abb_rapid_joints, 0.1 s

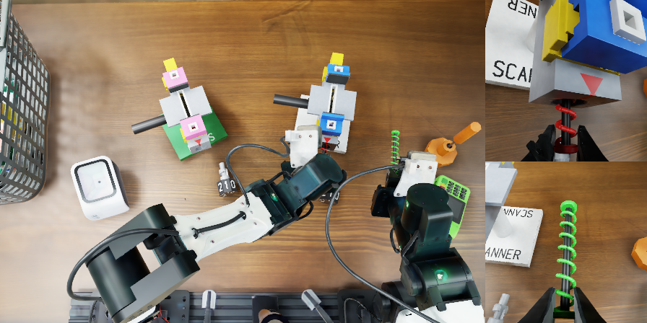R joints 8 32 21 -25 11 8, 245 -251 147, 82 -8 -57, -10 -100 1, 14. L joints -58 104 56 6 -17 -53, 292 -125 96, 63 -47 -62, -15 -86 49, 14. Camera 30 32 906, 30 1 -95, 0 -100 -1
T_ROB_R: MoveAbsJ [8.0,31.8,21.1,-24.8,11.3,7.8], vmax, fine, tool0;
T_ROB_R: g_MoveTo 14.1;
T_ROB_L: MoveAbsJ [-58.0,103.6,56.4,6.1,-16.9,-53.3], vmax, fine, tool0;
T_ROB_L: g_MoveTo 14.4;

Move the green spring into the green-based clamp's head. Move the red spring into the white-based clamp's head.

T_ROB_R: g_MoveTo 0.0;
T_ROB_L: MoveAbsJ [-57.5,104.0,57.5,5.9,-16.4,-52.9], vmax, fine, tool0;
T_ROB_L: g_MoveTo 0.0;
